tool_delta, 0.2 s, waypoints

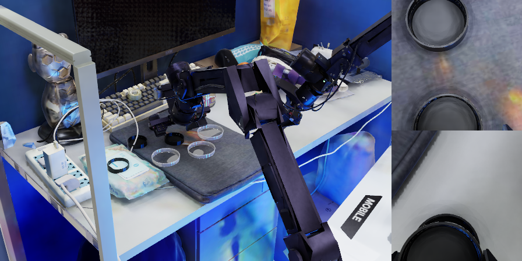R 229 665 1176, -56 81 18, 31 0 95, 53. L -60 667 1131, -26 82 51, 89 0 45, 75. Camera 725, 0 51 86, 100 0 0

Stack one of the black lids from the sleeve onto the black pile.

R502501510500501501487 L494501512500501500499
